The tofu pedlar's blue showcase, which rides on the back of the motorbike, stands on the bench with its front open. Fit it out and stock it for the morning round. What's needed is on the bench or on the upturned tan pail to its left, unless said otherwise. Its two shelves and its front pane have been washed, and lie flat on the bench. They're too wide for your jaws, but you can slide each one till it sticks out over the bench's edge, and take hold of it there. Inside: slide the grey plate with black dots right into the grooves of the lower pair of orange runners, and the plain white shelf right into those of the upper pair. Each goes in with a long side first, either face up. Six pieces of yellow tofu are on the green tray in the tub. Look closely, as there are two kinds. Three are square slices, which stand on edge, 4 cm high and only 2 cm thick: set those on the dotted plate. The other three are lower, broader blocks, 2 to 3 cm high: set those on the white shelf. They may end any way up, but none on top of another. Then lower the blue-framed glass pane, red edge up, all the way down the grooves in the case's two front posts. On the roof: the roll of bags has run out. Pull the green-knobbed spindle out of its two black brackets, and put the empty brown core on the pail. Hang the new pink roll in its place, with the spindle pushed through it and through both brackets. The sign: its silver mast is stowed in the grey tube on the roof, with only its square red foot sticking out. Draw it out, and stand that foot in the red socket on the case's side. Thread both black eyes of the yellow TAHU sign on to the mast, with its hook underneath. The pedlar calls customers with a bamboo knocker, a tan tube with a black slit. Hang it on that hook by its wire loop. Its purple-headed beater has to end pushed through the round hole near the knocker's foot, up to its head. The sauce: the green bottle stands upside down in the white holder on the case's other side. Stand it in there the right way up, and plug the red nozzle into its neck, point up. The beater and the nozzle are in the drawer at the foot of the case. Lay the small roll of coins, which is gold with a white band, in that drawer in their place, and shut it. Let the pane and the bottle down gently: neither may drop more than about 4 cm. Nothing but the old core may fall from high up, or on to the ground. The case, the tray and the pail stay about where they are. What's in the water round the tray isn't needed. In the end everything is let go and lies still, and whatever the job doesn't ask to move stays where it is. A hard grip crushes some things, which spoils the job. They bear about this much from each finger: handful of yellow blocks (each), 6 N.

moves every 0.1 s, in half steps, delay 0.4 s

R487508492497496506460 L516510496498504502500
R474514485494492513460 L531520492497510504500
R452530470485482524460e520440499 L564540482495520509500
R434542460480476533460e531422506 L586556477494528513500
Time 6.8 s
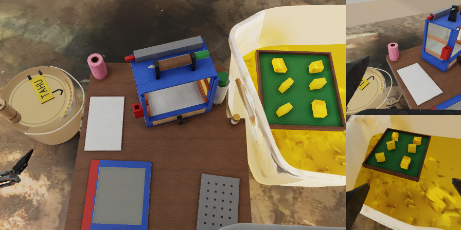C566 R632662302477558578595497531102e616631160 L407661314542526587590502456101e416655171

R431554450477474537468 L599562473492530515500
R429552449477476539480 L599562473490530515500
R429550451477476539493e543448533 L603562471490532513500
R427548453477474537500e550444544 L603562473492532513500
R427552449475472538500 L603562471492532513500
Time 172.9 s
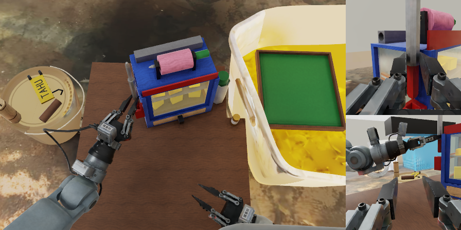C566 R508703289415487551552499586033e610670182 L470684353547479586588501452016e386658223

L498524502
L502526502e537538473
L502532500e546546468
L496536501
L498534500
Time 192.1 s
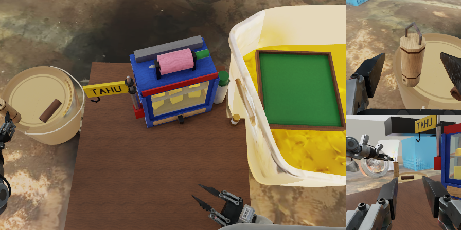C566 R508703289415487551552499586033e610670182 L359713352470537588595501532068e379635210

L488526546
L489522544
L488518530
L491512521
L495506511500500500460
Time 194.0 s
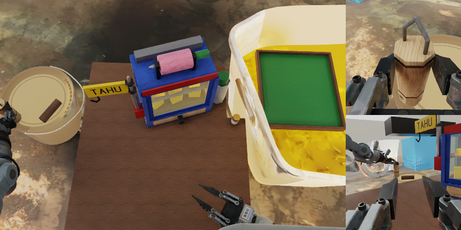C566 R508703289415488551551500586033e611669182 L355721365466538586593501536040e379644222

R496442531468486474500 L588462477493548511490
R494446535470488474500 L594466476491550511490
R495450539472490471500 L589466474491548511490
R493462543474494473500 L594460478495546511490e506488465
R494470549479500475500 L596464478495544509490
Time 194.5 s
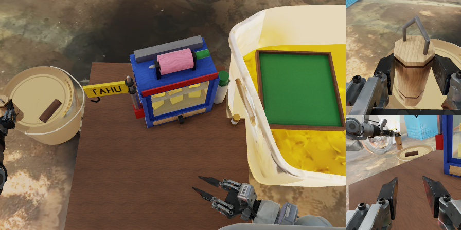C566 R508699294412519543546516587033e621664188 L366710363484539591599506515040e376631218

R491488554481508476500e591436692 L602464481495540509490
R495508553485508474500e591400704 L605464483497538508490
R495528557489514473500 L614466479497536506490
R494536567491520473500 L614468479495534507490
R488546566495526476500e468508613 L619466481497534506490
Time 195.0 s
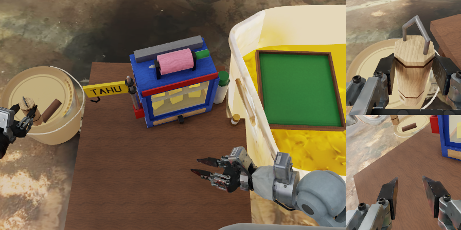C566 R507692305418549531549530581033e629668214 L390703356518546587595515473040e376624211

R489554574501530478500 L619466483497534506490
R485568572501536480500 L601474487497526504490
R486574576503540479500e411568564 L582480494498518502490
R483578573503540479500e408556566 L554490499500508500490
R487578574503538477500 L538494501
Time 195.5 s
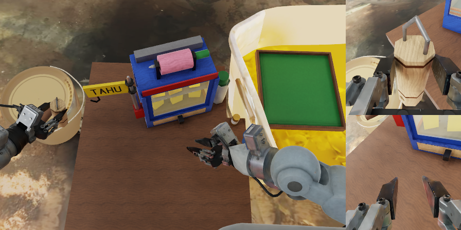C566 R506700321438568540570524567033e634659251 L417696350540552576581519445040e376622211

R488568562504532481500 L520500499
R492558551502528486500 L512498500
R498542533501518490500e459500544 L504498501
R499528522501512492500e482482545 L504498501
R504510516501504494500 L504498501
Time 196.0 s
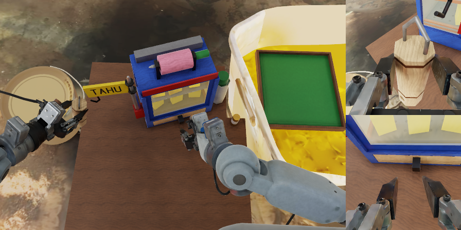C566 R503717341469574560592507539033e612674265 L431694349546553571575519437040e375620214

R498504502 L504496501
L504496501
hold
hold
hold
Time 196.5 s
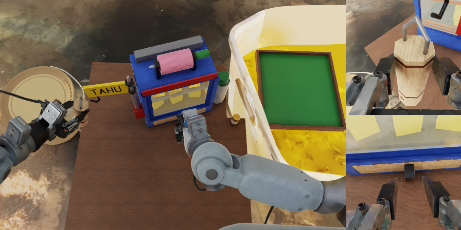C566 R502724348481575563596501527033e602676273 L432694349546553571575519437040e375620215

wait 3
L506502501500500502490
L512504502499498504490
L518506502
L520504501
L518504500
L518506500
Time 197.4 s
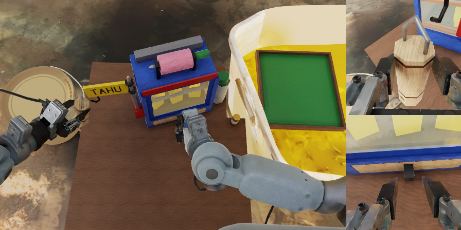C566 R502724348481575563596501528033e603676273 L433693350546553571575520437040e374620215

L520506499499498496490
L520506499499498492490
L520510497500500484490
L516510500501500478490
L510516499499500478490
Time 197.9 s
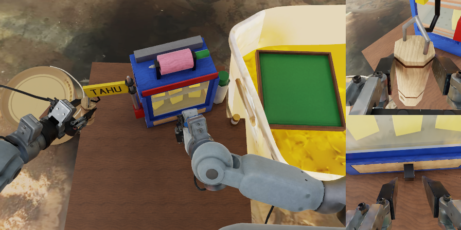C566 R502724348481575563596501528033e603676273 L438694351545554572575520438040e374619218

L510516499499500480490
L508518499500500486490
L504522498501500490490
L502520498499500492490
L500520498
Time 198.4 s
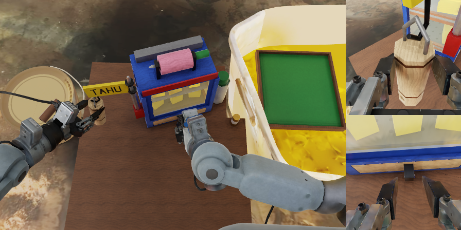C566 R502724348481575563596501528033e603676273 L443694351553544572578508438040e373618222

L500512498
L500506498
L498504498
L498504498
L498504498
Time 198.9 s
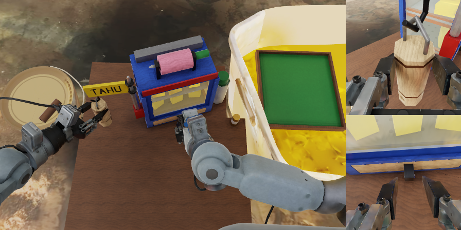C566 R502724348481575563596501528033e603676273 L445697351557540572578502438040e372616228

L498504498
L500504498
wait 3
R497514508 L500502498500500498516
R494526517 L500502498500500498516
R495540527 L500502498500500500515
R494546531e491490521 L500500500500500500505
R497538525e493486523 L488492487
R498526518 L479484475
R497512510500500500466 L467476464
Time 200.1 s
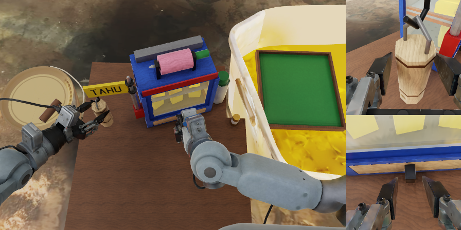C566 R501728350481575563596501528033e602676273 L445698351557540572578501438052e372616227

R499504504502500500466 L465470460
R500500502502502500476 L470476468
R498500502500500500484e502488514 L477482479
R498498502500500500484e502486516 L491490489
R498498502500500500484 L496496497
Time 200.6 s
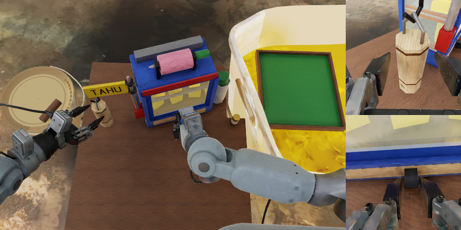C566 R500734354481575563596501528020e600674277 L440695345557540571578501437055e374619217

hold
hold
hold
hold
hold
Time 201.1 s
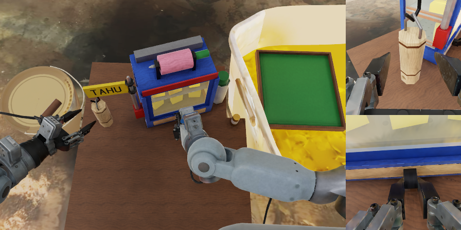C566 R500734354481575563596500528016e601673278 L437693341557540572578501438055e376621208

hold
R503500490
R505500479
R509498461
R514498448
R514498440
R514498440
R515500442
R515500444
R511498456e514512468
R506500467e508512471
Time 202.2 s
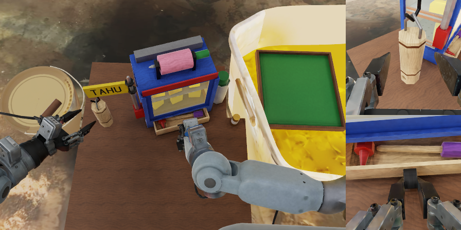C566 R503734344482575563596500527016e605674273 L437692341557540572578501438055e376621208

R504500481
R501500492
hold
hold
hold
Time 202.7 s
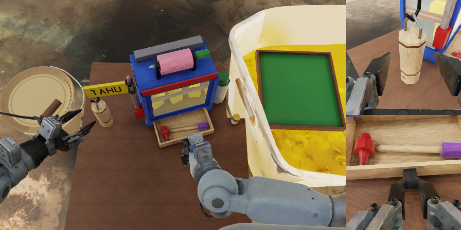C566 R506734334482575564596500528016e609676267 L437692341557540572578501438055e376621208

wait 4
R500500498500500500516 L520502495502504498472
R500500498500500500516 L537504489504510498472
R500500498500500500515 L574510476505520495480
R502502502500500500505 L599510469509526491494
R502484502 L614514463509530489500
R502468502 L614518461507530491500
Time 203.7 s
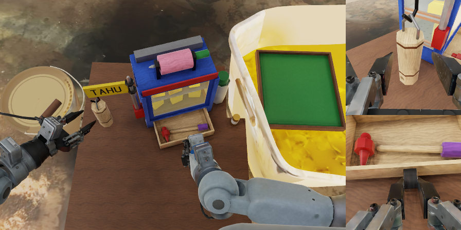C566 R506734333481575563596501527021e609676266 L438693340558539571577501436040e376621210

R506440501506496501500 L609520466505528495500
R510426501509490505500 L605522468506528497500
R524422495515478508527 L600522475502528504500
R533424492522468513527e607426454 L592532478497526510500
R542432483524464513519e619408434 L585530487496522515500
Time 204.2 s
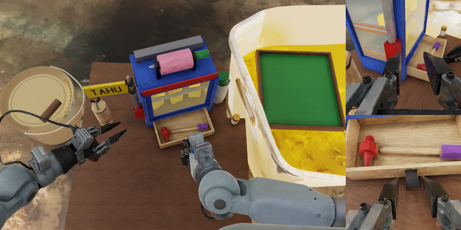C566 R506730332481575563596501528031e611674266 L463695332576529559561502421027e373616227

R542434479522464513505 L582528494494522519500
R542434481522464513500 L573528507491518527500e532480579
R544436484524466511500 L569528515490516534500e538476578
R541450487519472510500 L566524524489514538500
R533460488515476508500 L560526531489514544500
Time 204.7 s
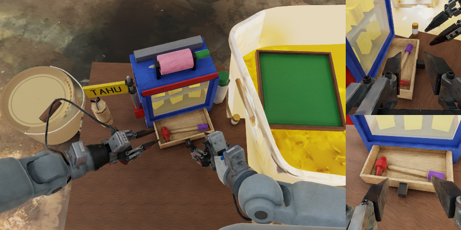C566 R512712330458561567586504551056e631659258 L486702328584535541542505410027e378605263

R524474495511484505500 L555524537490514546500
R518486500506492501500 L553526540488512546500
R508494501 L552528544490512548500
R504498503 L554528546490512548500
L552526546490512548500
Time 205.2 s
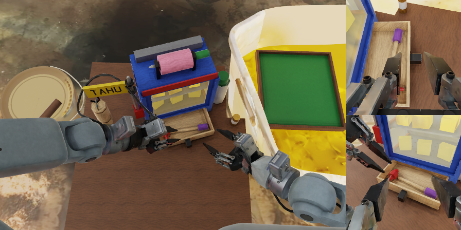C566 R520698326435545561569502572056e647636243 L501712332571566525529506404027e392596285

L550526548490512546500
L544526541491508537500e642492552
L535522540494506531500
L520516528497504521500
L517508522500502512500
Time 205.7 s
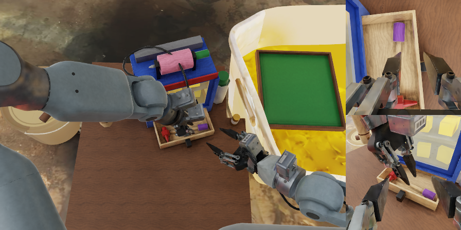C566 R521697325433543560567501574056e648633241 L512720340537592509517503401027e423586309

L505504511499500506500e533494504
L505502505e520492501
L497500506
L499496506
L502496504
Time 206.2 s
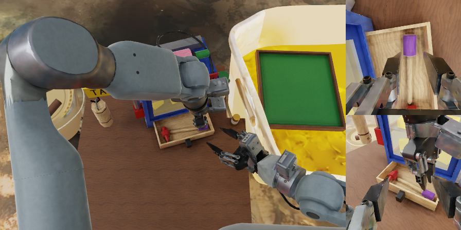C566 R521697326433543560567501574056e648633241 L519724345518598503512501401027e447586316

L502496504
hold
hold
hold
hold
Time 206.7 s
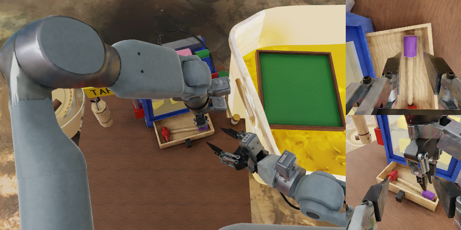C566 R521697326433543560567501574056e648633241 L519724345517598502512500401027e448585316

L502510502506500497500
L502520502511500493500
L501532492509500491500
L501538490507500493500
L503538492
L503534494
L502528498
L502522502
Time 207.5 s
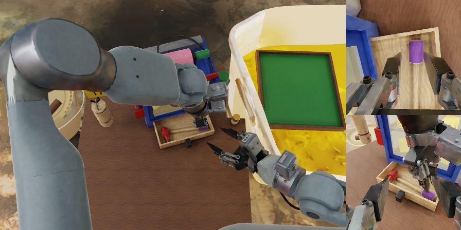C566 R521697326433543560567501574056e648633241 L520728347522597510512508401027e447588317

L500514498500500500472
L500506498500500500472
L500504498500500500480
L499504496498500500480
L499504496498500500480
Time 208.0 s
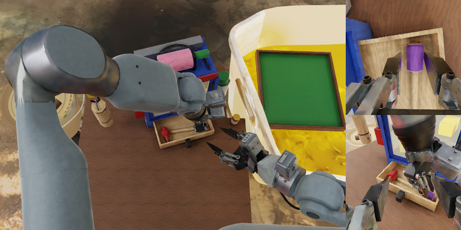C566 R521697326433543560567501574056e648633241 L521734347523597511512508401023e447592318

L499504496
L499502496
L499502496
hold
hold
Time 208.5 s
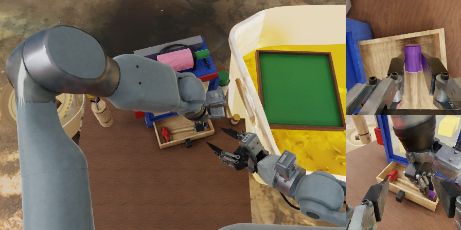C566 R521697326433543560567501574056e648633241 L521734347523597511512508401020e447592318

hold
L500484498
L498468498
L492446499502496500490
L486432502502490500490
L463442482500476500490
L444456469502464500490
L425470449500456500490
L422472441498454500490e451452466
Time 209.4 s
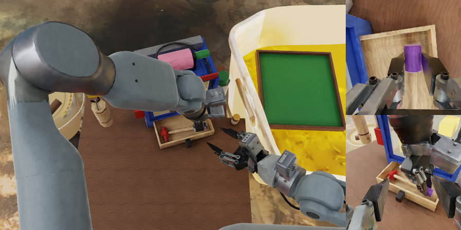C566 R521697326433543560567501574056e648633241 L519729345522597510514507401020e444589316

L422474445498452500490e463448464
L420474456502452502490
L424478457504450499490
L430480459504452498490
R485498494 L435482464505452495490
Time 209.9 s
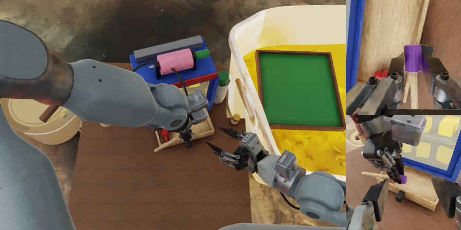C566 R521697326433543560567501574056e648633241 L504721335517597516549506413020e430581310

R468494490502500502500 L438484470509450493490
R432486476502498504500 L442484471509450493490
R409484465502496504500 L442486471509452493490
R394480461503494506500 L445486477511452493490
R394482463501496508500e448592533 L442488473511450491490
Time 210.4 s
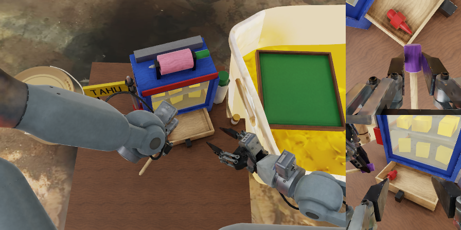C566 R520697326434543561568500574056e647635242 L485717326509596526582508444020e416578301

R398486473501496506500e437598530 L445490477513452488490
R399486483501498506500 L443492479513454488490
R406492504503498506500 L443494483512454486490
R407498512503498506500 L442496487514456482490e430544426
R413508529e418570535 L441500493516458480490e424552409
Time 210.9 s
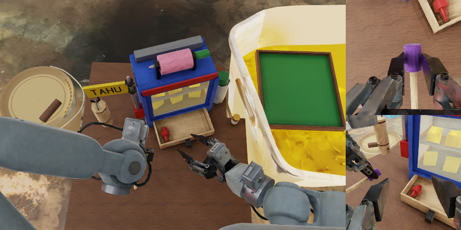C566 R498693319431540560565499576056e638652252 L471714321501593538599504486020e401583291

R412510537502498502500e415562531 L439502496516456480490
R418516555502498504500 L442502503519458475490
R419520563 L443502509521460473490e435576353
R422520568502500502500 L439506512521460473490e444602316
R422518564 L440506518525462473490
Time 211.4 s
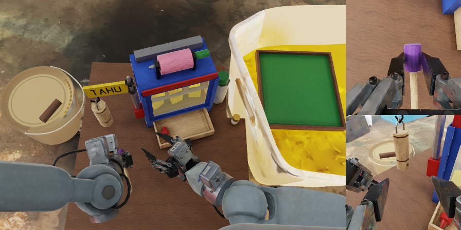C566 R475692322428536560564500577056e619670262 L456713319498587549596489524020e385594273

R437520556502500502500 L438508518525462473490
R448514549e442516520 L436510516524460471490e527602315
R466512533e461512509 L434508519525462473490e541586344
R476508519 L434508519524462471490
R489506507 L434506523527462472490
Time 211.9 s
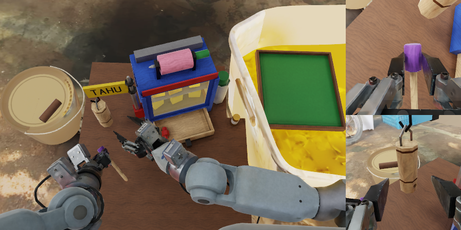C566 R455696336426533559563500578056e600678272 L442714322499576565578460548020e373615233

R494500503 L430508519525460473490
L434510521525462473490e575584412
R498496498 L434506523527462472490e588592416
L436506522527462472490
L437506524525464475490
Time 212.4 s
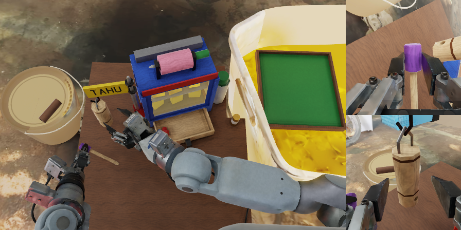C566 R448698342427533560563500578056e592680275 L428715327493561579546432557020e383634200

L445506529521470477490
L452504534518474482490e569576491
Re503492510 L465500545513482488490e556572509
Re503492510 L472496552509488491490
L484492561507494495490
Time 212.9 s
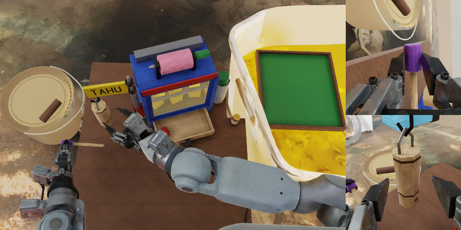C566 R448698342427532560563500578056e592680275 L413717331480546586510413549020e400653184

R502504500 L490496562
L494496549
L493494537e509528527
L497496521e512520513
L497496510
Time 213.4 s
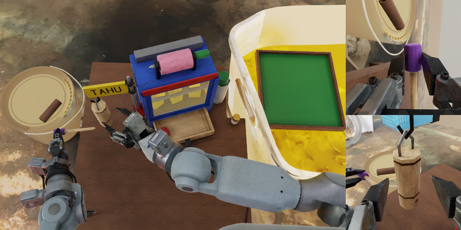C566 R448697342426532560563500578056e592679276 L406718342474541587497409542019e409666188

L497496506
L497496506
L499494506
L498496502
hold
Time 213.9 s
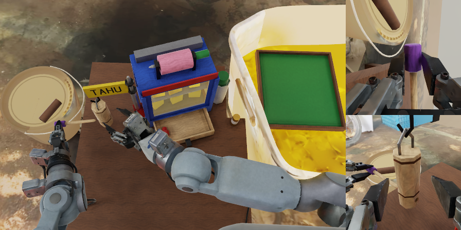C566 R448698342426532560563500578056e592679276 L406718347474541587497409542019e410670193

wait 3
R491506505500498500495
R481512512500498500495
R470516520
R465520523500498500500
R469520522
R473520522
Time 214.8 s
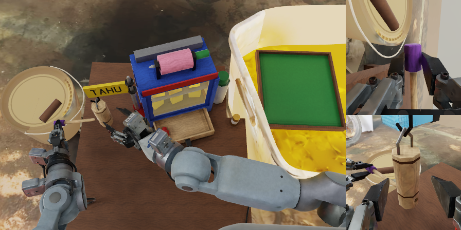C566 R447698343426532559563500578054e592679276 L405717347473541587497409541019e410671193

R480514515
R483510510
R490506503500498500460
R494500499500498500460
R498498498500498500460
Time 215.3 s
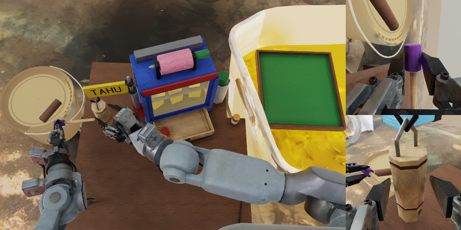C566 R440703348426532559562500578052e585679279 L405717348473541587497409541019e410671193

R498498498500498500461
R498498500500500500460
R498498500500500500460
hold
hold
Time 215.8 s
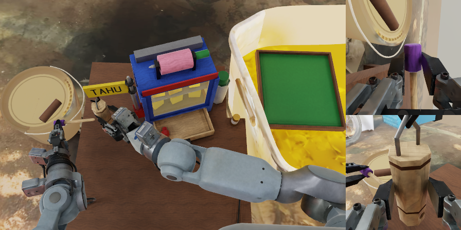C566 R439704349425532558562500579040e583679280 L405717348473541587497409541019e410671193

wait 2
L506498499
L514496496500500502490
L518498496
L520502497
L518502500e522514495
L520502501e526516495
L522502501
